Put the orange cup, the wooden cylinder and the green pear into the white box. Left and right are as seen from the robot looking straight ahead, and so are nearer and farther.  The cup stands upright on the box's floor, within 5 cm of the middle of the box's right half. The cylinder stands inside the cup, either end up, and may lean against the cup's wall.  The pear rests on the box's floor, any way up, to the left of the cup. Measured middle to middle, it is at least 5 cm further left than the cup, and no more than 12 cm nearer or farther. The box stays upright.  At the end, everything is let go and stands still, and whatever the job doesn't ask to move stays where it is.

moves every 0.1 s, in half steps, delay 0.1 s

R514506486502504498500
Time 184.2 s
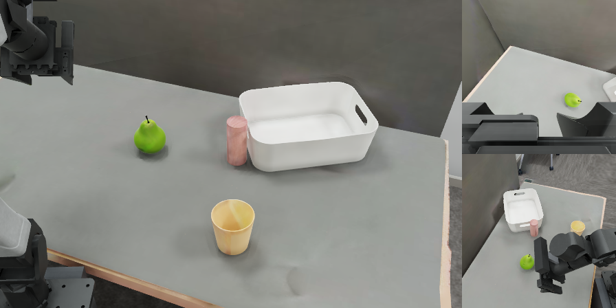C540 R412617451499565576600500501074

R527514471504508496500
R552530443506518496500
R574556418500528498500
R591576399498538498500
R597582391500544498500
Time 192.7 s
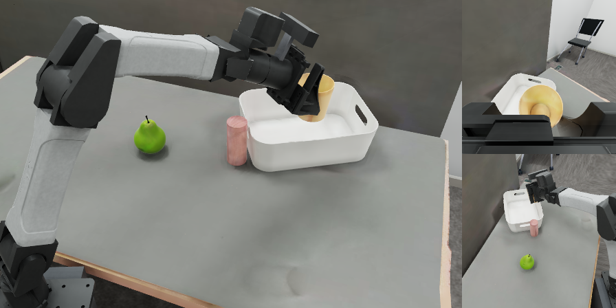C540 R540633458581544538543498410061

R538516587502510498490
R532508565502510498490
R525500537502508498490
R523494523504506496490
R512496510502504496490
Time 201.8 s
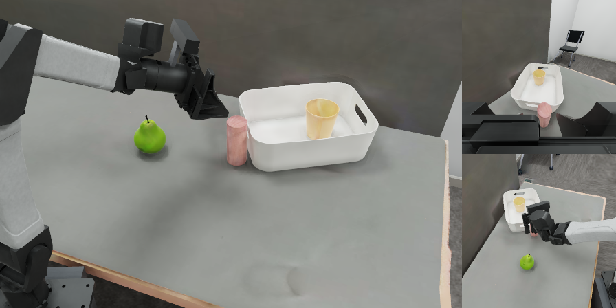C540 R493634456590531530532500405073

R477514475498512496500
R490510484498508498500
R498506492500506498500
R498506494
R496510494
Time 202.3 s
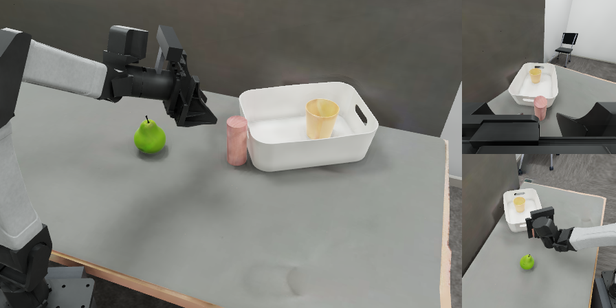C540 R489635452592528526528500404073

R496510496
R496508498
R498504500
R498504500
R500504500
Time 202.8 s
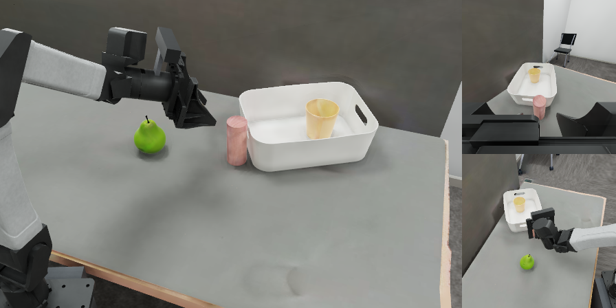C540 R489635451593528525526499404073

hold
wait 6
R512518504
R524532507
R536554509494498502500
R544574507488498504500
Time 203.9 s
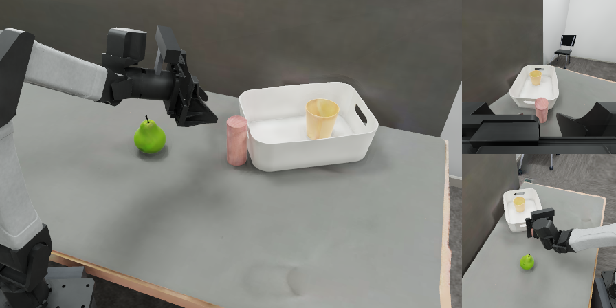C540 R490635453593525526526503404073

R548568505488498504500
R546554509490496502500
R544534513494496502500
R544520517494494502500
R539508519
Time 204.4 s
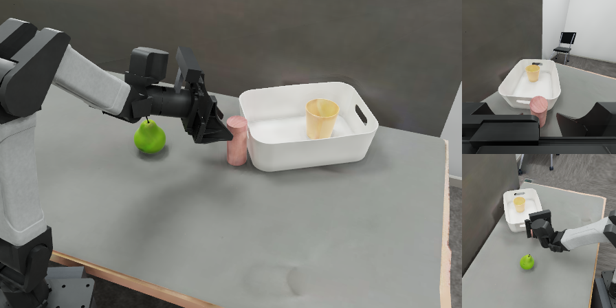C540 R498647453593528524525499403073

R537492523
R527488523
R521488519
R518490517
R518490515
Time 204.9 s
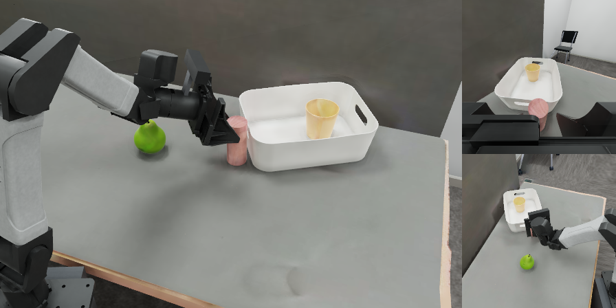C540 R501648454592529525526498404073

R518490515
R518490515
R512492510
R508496506
R502500502
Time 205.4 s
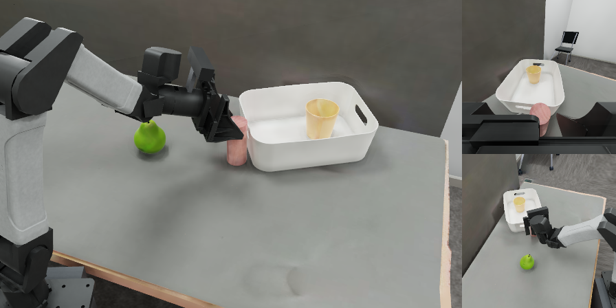C540 R503647456592528526527498404073

hold
hold
hold
R500500500502502500460
R500500500502502500460
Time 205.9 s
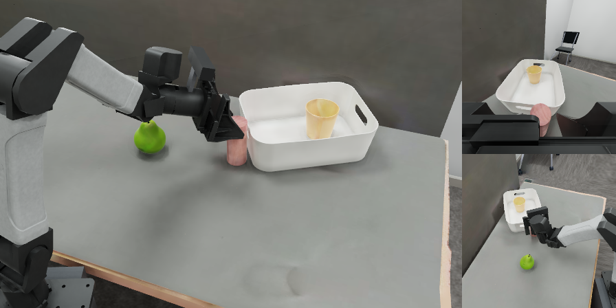C540 R503647456592529526528498404066

R500500500502502500468
R500500500502502500486
R500500500500502500486
R500498500500502500486
R488492498
R472486497
R474456497500500500490
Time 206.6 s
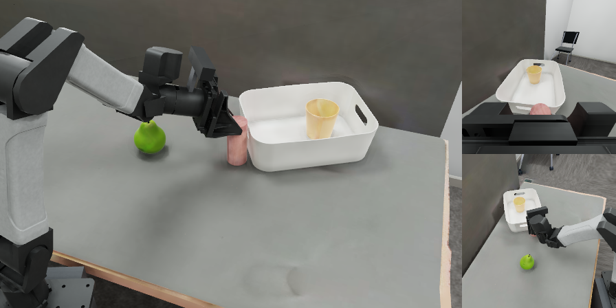C540 R503647456592529526527499404041

R478426497500496498490
R490378504504488496490
R504330514510480494490
R513294524516474490490
R517282524518470489490
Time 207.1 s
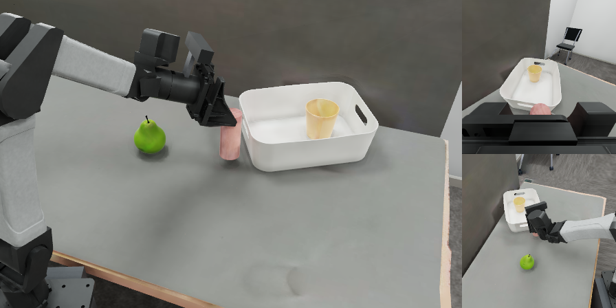C540 R500637456590535527531494405041

R520312515514470490490
R518348515508468492490
R527402519506468494490
R535440523504470496490
R553494529502472496490
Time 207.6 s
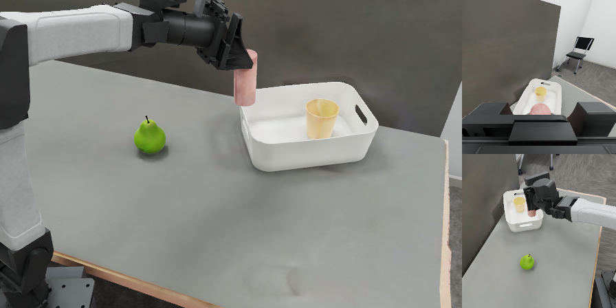C540 R507608459586529542544499410041

R565546536498472498490
R579576544494472500490
R587578550494472500490
R583540552498474496490
R573504548502476494490
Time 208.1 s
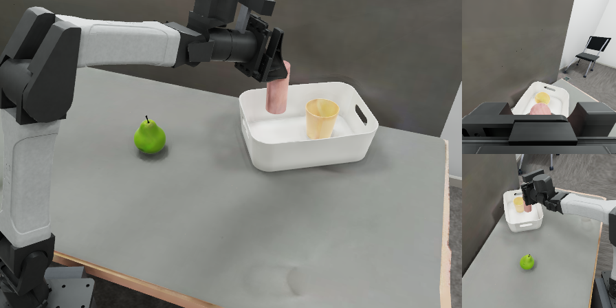C540 R525620465580530551554499416041

R553474541506480490490
R537466533506482490490
R517474522504486494490
R504484514502490496490
R498490508500492498490
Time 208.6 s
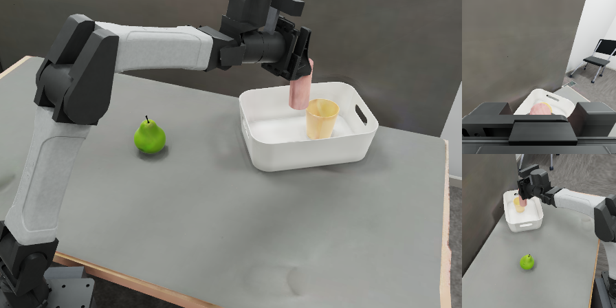C540 R535620471577527558561500420041

R498492506500494498490
R498492504
R500492502
R500492502
R500492500
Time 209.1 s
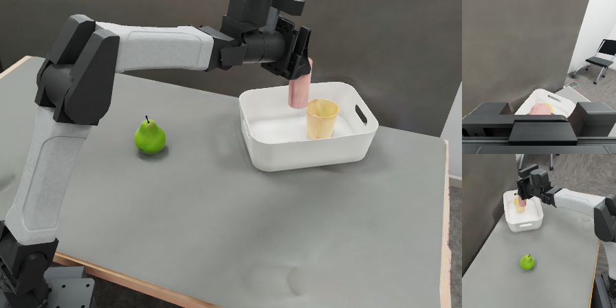C540 R535620472575527560562500422041

R500494500
hold
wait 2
R520498507
R540498517502500498490
R563504526502500496490
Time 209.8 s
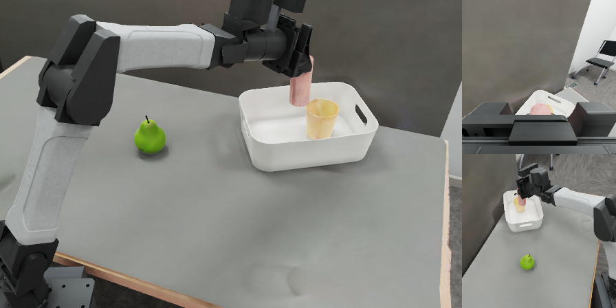C540 R537618473575526561563499422041

R569518526500500498490
R555548522
R539566519
R520584515496498504490
R510590514496498506490
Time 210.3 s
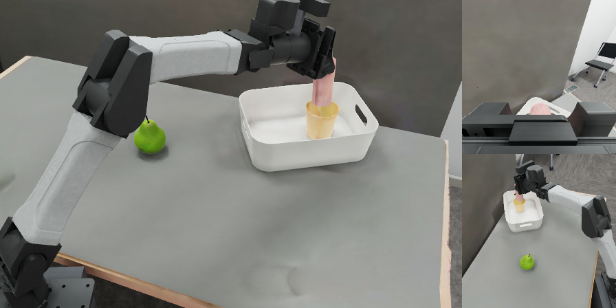C540 R549624477576524560562499422041

R502582510496500504490
R498580504496500504490
R494586500494500506490
R492600498492500510490
R490602496490500512490
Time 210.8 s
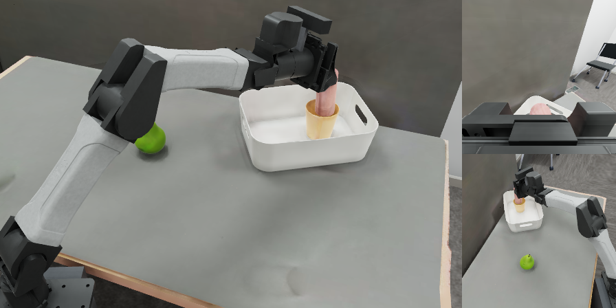C540 R551632479576522561563499422041

R488594494490500512490
R488572494492500510490
R488554494494500508490
R490544494494500506490
R490544496494500506490
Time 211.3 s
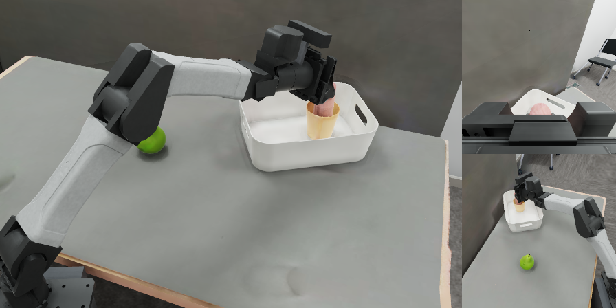C540 R551639479576525561563499422041

R488544496494500506490
R488544494494500506490
R490540496494500506490
R492526498
R496510500
R498504502
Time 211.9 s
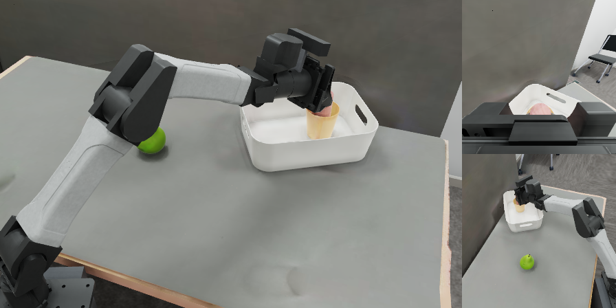C540 R550644478575528560563499422041

hold
R500500500500500500514
R500500500500500500511
R500500500500500500509
hold
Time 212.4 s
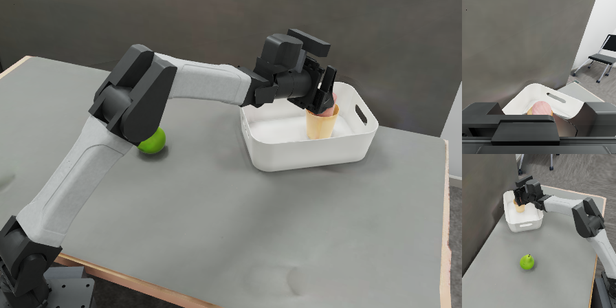C540 R550644478575528560563499422052

hold
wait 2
R492482492
R484466484
R461440467
R445398456
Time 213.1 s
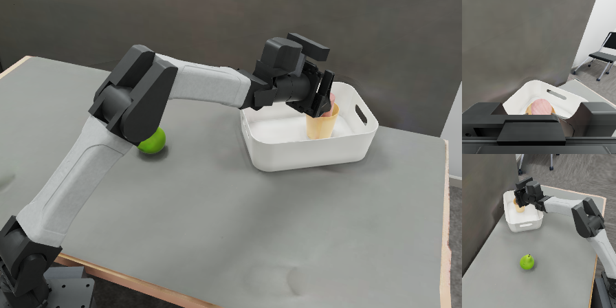C540 R548648477574532559563499422050

R417376448504498496523
R398384445502496498523
R376416443498494502510
R356450448494490506500
R345472452490486510500
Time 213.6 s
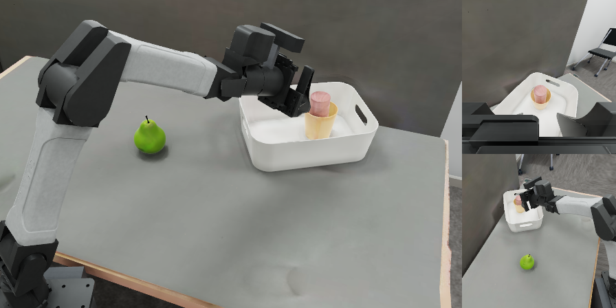C540 R530638464572537559564498423074

R345478450490486512500
R350474448492486508500
R354468448492484506500
R352470448492482506500
R352474448492482508500
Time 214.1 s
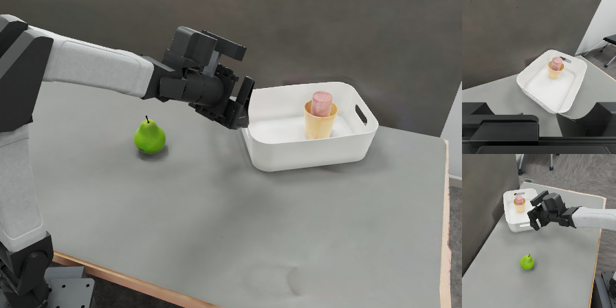C540 R497640453560552561572498431074

R351480452490478508500
R351484460490474508500
R355490478492470506500
R360496490492466506500
R382500503492468504500
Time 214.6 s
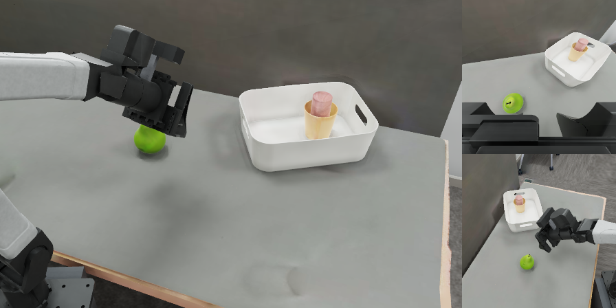C540 R465641445542564564585498447074

R400502513492470504500
R430498516496478502500
R448496513498484502500
R472492509500492500500
R486492504
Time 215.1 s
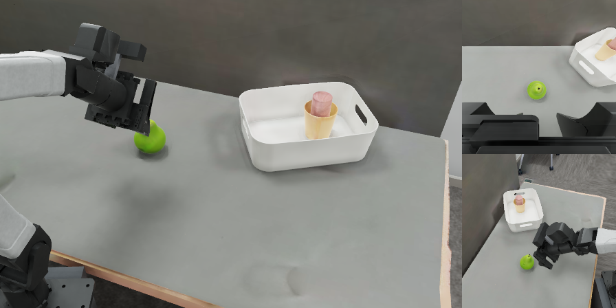C540 R448643448528569567593498463074

R494490502
R496490502
R496490502
R496490502
R498488504
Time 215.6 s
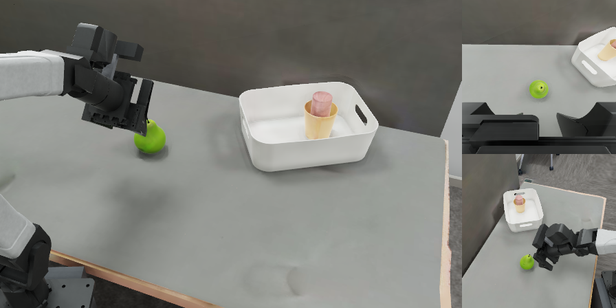C540 R446643448527569567593498464074

R500488504
R500488504
R502488504
R502488504
R502488504
R502488504
R502490504
R500492502
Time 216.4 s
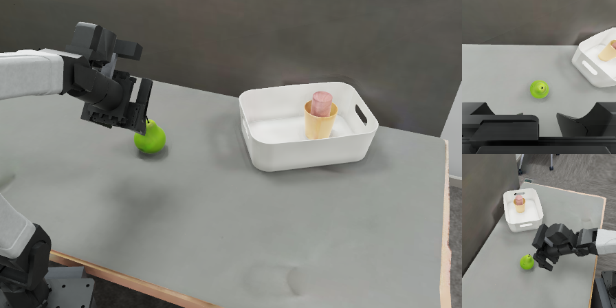C540 R446643448527569567594498465074

R500496500
hold
hold
hold
hold
